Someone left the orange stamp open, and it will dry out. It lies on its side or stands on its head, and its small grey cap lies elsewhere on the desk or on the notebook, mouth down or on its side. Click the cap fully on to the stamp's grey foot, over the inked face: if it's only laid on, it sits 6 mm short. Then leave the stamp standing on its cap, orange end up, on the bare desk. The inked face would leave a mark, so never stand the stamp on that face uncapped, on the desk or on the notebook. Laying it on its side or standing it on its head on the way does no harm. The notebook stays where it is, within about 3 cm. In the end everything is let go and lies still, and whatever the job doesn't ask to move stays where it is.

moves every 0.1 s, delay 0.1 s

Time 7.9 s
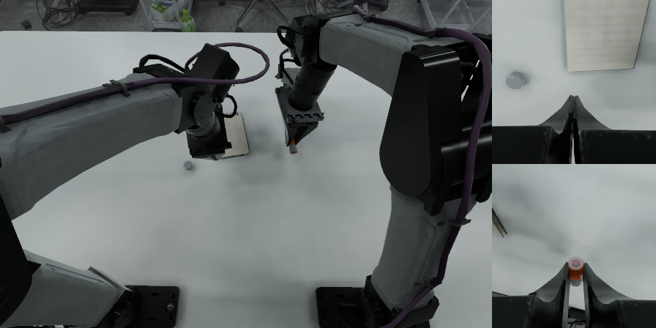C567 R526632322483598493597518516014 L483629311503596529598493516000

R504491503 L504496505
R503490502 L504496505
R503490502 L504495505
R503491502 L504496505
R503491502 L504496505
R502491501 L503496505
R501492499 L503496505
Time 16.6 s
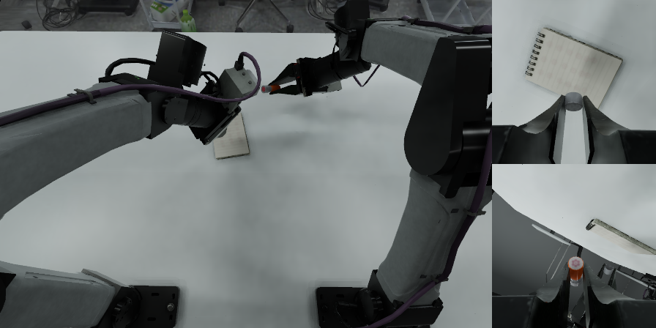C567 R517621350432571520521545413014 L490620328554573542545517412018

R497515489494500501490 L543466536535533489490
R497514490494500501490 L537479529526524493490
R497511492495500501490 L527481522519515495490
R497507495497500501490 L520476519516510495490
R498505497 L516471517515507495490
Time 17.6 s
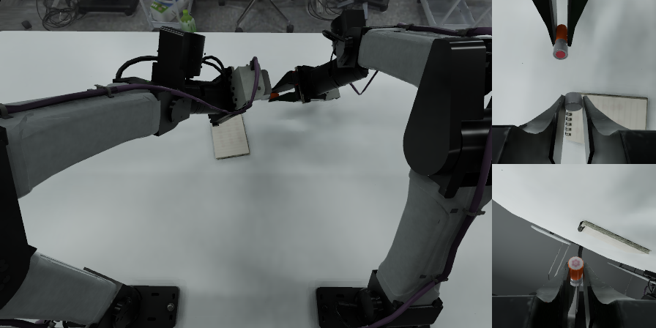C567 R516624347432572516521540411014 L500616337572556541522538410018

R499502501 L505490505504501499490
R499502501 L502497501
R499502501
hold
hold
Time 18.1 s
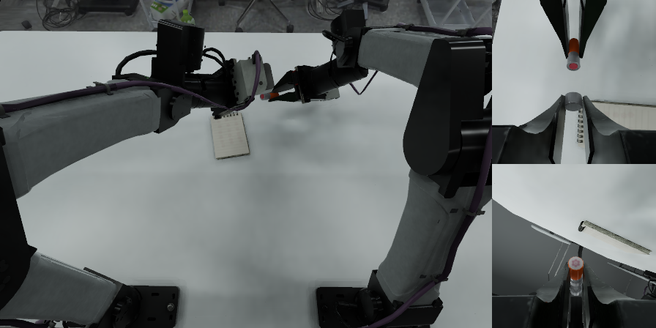C567 R516624347432572517521540411014 L501612339574552543522542412018

hold
hold
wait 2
R493495497
R486491493
R482489490
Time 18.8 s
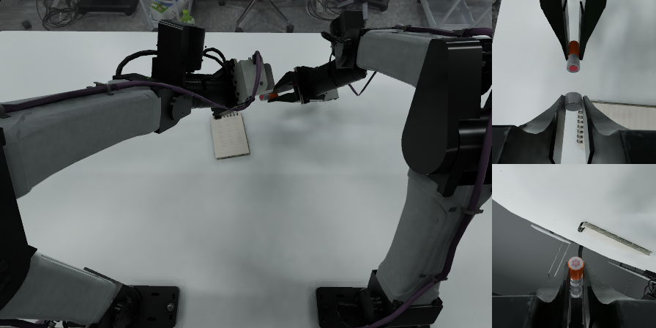C567 R514625347432571516521540411014 L502612339574552543521542412018

R482485489
R487480493
R492474497504502500490
R497473501506502499490
R501476502506502499490
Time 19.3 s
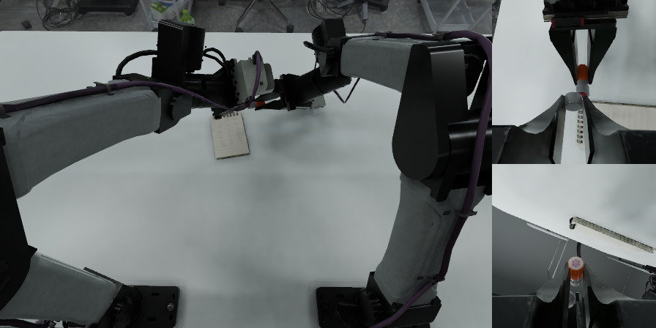C567 R508626342431571511522536409014 L502612339574552543521542412018

R503479502505502499490
R503482501505501499490
R503482501505501498490
R503482501505501498490
R503483502505501498490
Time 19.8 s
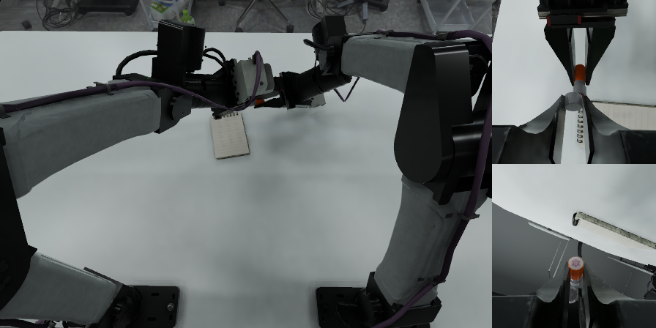C567 R507624343431571513521537410014 L501613339574552543522542412018

R503489501503501498490
R503498501
R502504500
R502504499
R501504499
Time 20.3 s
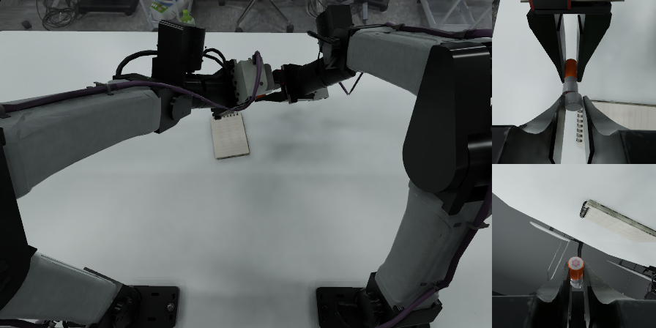C567 R508619343431571516521541411014 L501613339574553543522542412018

R501504499
R501503499
R501503499
R500503499
R500502500
R500502500
R500502500
R500502500
R500502500
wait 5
R500502500
R499502499
R499502499
R499503498
R498502498
R497501497
R496501496
R495500495
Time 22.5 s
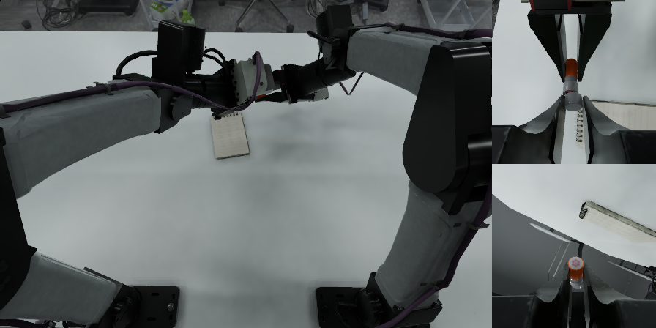C567 R508619343432571516521540411014 L501613339574553543522542412018

R495501495
R496500496
R497499497
R498499497
R498499497
R498499497
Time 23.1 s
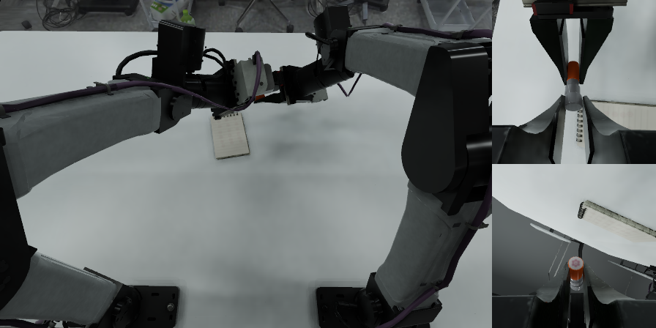C567 R507620342432572515521539410014 L501613339574553543522542412018

R498498499
R499496500
R499495501
R499496501 L501498501
R499496501 L501498501
R499495501 L500498501
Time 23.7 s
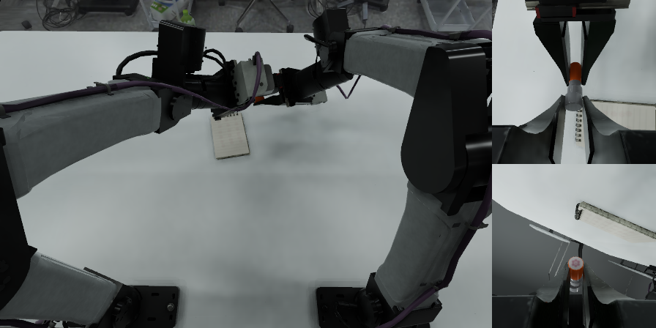C567 R507621342432572515521538410014 L501613338573553542521541411018

R499495501 L500498501
R499495501 L500498501
R499495501 L501498501
R499496501
R500496501
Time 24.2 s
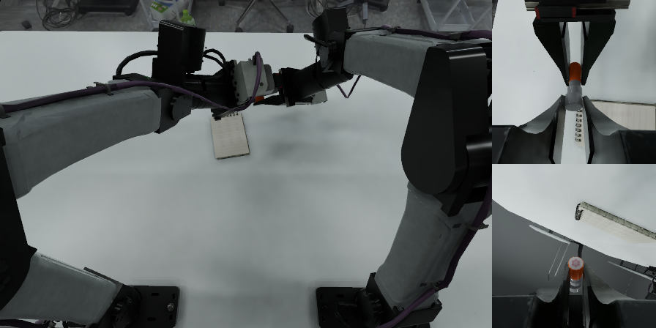C567 R507621342433572515521538410014 L501613338573553542521541411018

R501496501
R501496501
R501496501
R501495501
R501494501
R501494501
R501494501
R501494501
R501494501
R501494501
R501495501
R500495501
R500495501
R499496500
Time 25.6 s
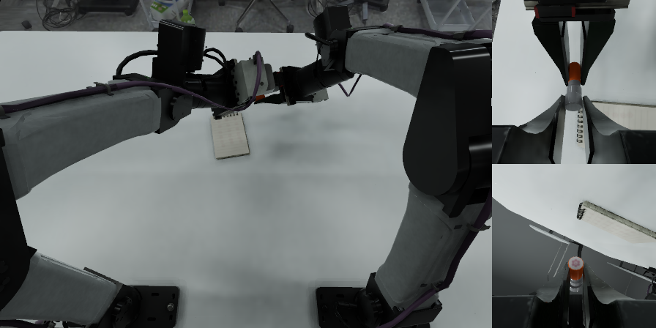C567 R507620343433572516521540411014 L502612339574552543521542412018

R500498500
L499502499
L498502499
R500502500 L498503499
R499502500 L498503499
R500502500 L498502499
R500502500 L498503499
L498502499
R500502500 L499502499
L499502499
R497500499 L499502498
R495499497 L499502498
R494498497 L500502498
R493497496 L500502498
R492496495 L500502499
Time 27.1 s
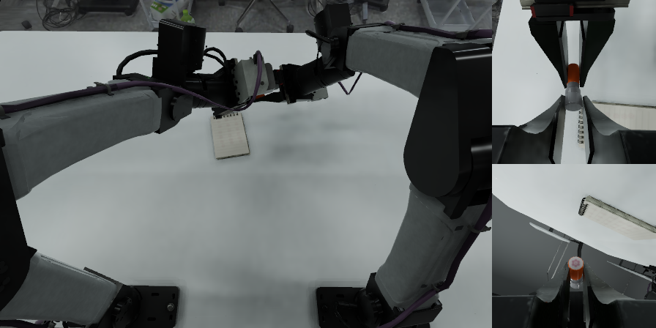C567 R507618342432572516521540411014 L502612339574552543521542412018

R491496494 L499502499
R492496494 L500502499
R492496495
R493495495
R493496495
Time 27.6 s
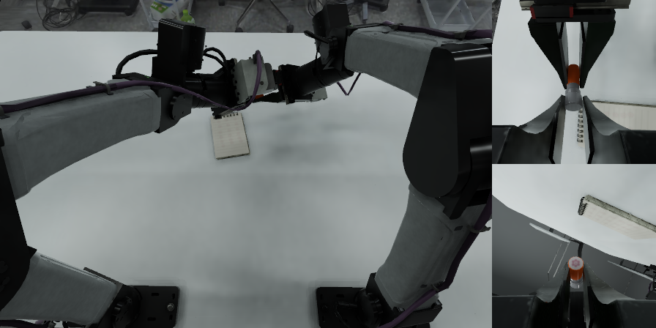C567 R506618342432572516521539410014 L502612339574552543522542412018

R493496495
R493496495
R494496495
R497496496
R498498497
R498498498
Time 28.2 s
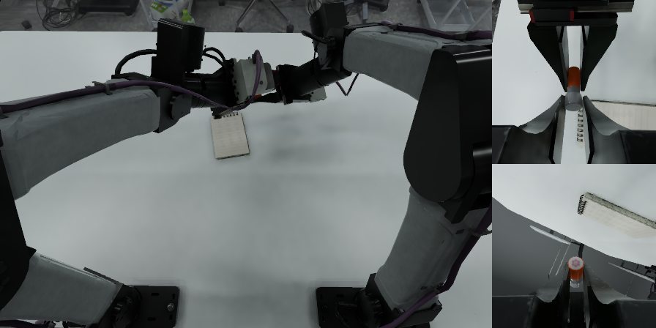C567 R505618341433573516521539410014 L501612339574552543522542412018

R497498498
R498498498
R498498498
R498498498
R498498498
R498498498
R498498498
R498498498
R499499499 L500501500500500500525
R500499499 L500501500500500500525
R501500500 L500501500500500500521
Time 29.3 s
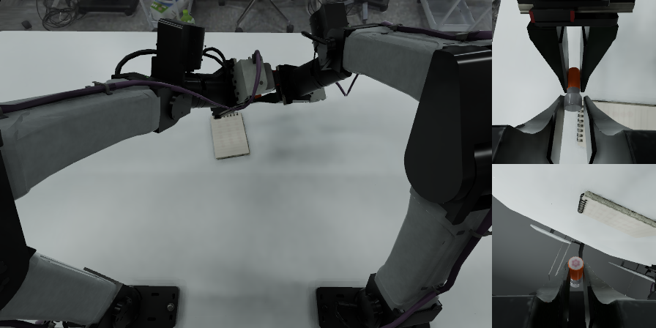C567 R504616341431571515521540411014 L502612339574552543521542412031

R510509505500502497490
R516517509499504495490 L498501501
R518520511499505494490 L499501501
R525525517502504493490 L495499499
R531531523505503492490 L492497498
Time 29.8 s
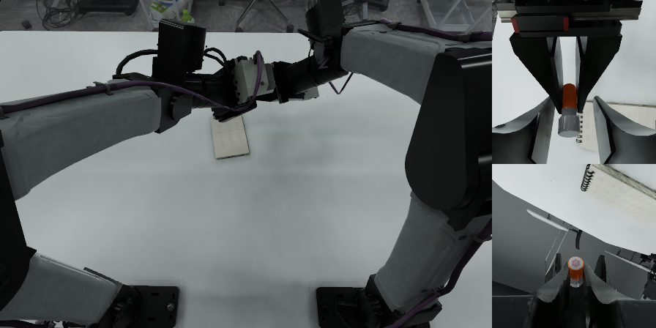C567 R501612339427567513523543413014 L502612338574552542521542412042

R527532530520497489490 L486492494
R522532537535491488490 L481487489
R513532540547486486490 L474481488499498499500
R509533540553484485490 L472475487498497499500
R507532539557483484490 L473475489496495499500
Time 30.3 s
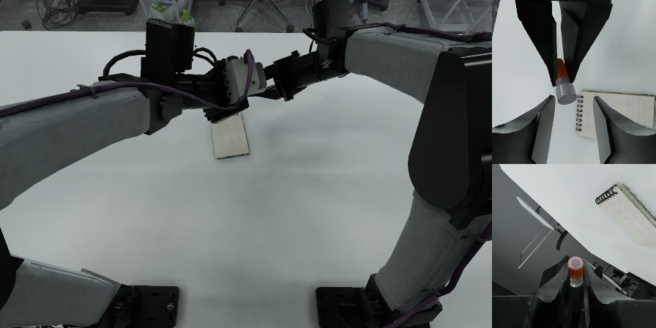C567 R502613343425562524535568435014 L496610337572553545524541412042

R504526540560483484490 L473479491493494500500
R503522542562483485490 L473481495491491500500
R503518543563484486490 L473477500490488499500
R502516543564484487490 L476472503492487499500
R501518542563484487490 L477471504493487499500
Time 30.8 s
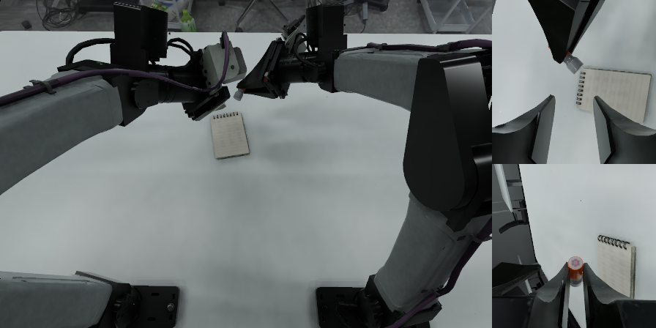C567 R498614348419545538551586505014 L487606336567558547533534412042

R500522541562483488490 L480476502494489500500
R500526540561484488490 L483480500495490500500
R500529540561484489490 L487484499497493500500
R498526540561485489490 L491484499499495500500
R498524541557487491490 L493482500501496499500
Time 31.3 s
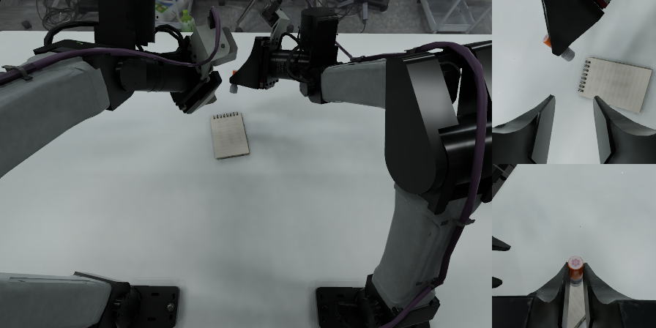C567 R493615354409523535542553574014 L482604337562562548541527413042

R498522542554489492490 L494481501502497499500
R503527538539495495490 L494481502502497499500
R507535532526501496490 L494480502503498499500
R511535527514506497490 L495482502503498499500
R512530526508509498490 L497488501
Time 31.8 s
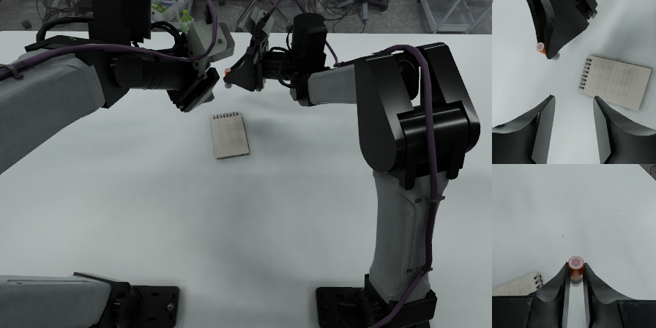C567 R488619358403511522523508597014 L481600337561561551543528414042

R513525526505510498490 L499497500
R513525526503511498490 L500502500
R513526526502511498490 L500504500
R513527526501511498490 L500503500
R513526524500511498490 L500503501
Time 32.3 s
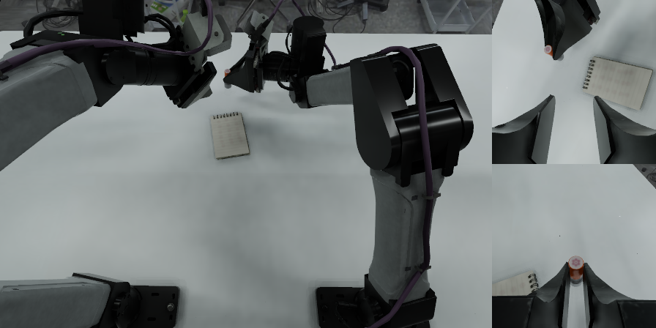C567 R488619359403509522522504597014 L481599337561560551544528415042

R511522520499511498490 L500503501
R511514517500510498490 L500503501
R509505514501508499490 L500502501
R506501510501506499490 L500502501
R502501505500503499490 L500502501
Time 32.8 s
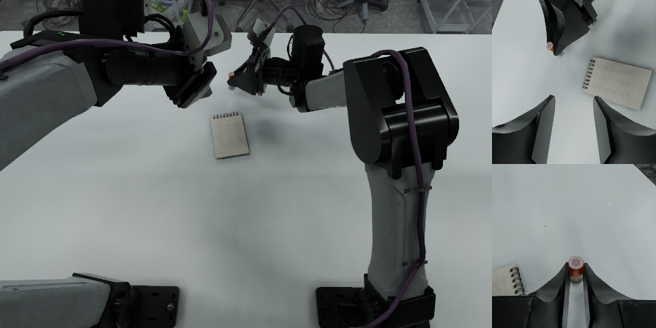C567 R490625363405511528529503596014 L481599337561560551544528415042

L500502501
L500502501
R499501498 L500502501
R499502497 L500502500
R499502497 L500502500
R499502497 L500502501
R499502497 L500502500
R499502498 L500502500
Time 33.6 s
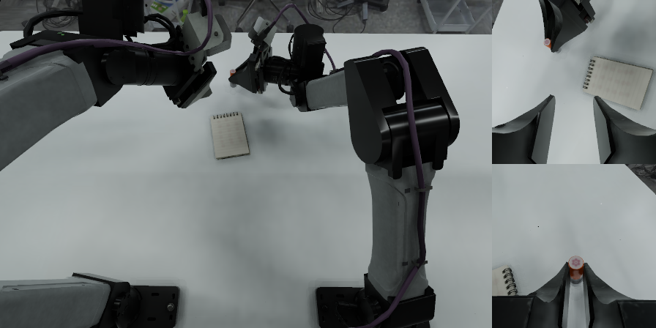C567 R491625364406511531531502595014 L481599337561560551544528415042

R499501498
hold
hold
hold
hold
